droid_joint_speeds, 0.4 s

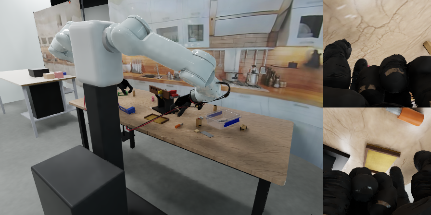R joints -60 -26 30 -80 -102 -51 -56, 317 -235 85, -34 19 -92, -28 -96 -9, 28, tips -9 -129 194, -11 -170 192, 6 -121 123, 17 -127 123, 27 -118 106. L joints 48 -13 -4 -124 35 46 -13, 386 254 116, 15 -16 -98, 98 14 12, 25, tips -4 119 196, -11 157 199, 3 115 136, 20 117 137, 34 114 113. Camera -528 -766 485, 75 57 -34, 60 -80 0

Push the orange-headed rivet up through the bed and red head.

[0.21, -0.03, -0.28, -0.01, -0.50, 0.19, -0.14, 0.71, 0.000, 0.000, 0.000, 0.000, 0.000, 0.000, 0.000, 0.000, 0.000, 0.000, 0.000, 0.000, 0.000, 0.000, 0.000, 0.20, 0.04, -0.11, 0.11, -0.57, 0.29, 0.35, 0.75, 0.000, 0.000, 0.000, 0.000, 0.000, 0.000, 0.000, 0.000, 0.000, 0.000, 0.000, 0.000, 0.000, 0.000, 0.000]
